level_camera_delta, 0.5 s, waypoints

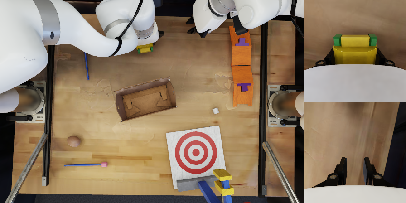R 148 739 302, -34 94 -6, -16 0 99, 28. L -32 807 262, 0 100 0, -98 0 -18, 67. Camera 860, 0 100 3, 100 0 0

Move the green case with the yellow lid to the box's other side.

R500500500500500500501 L514535512500502499459
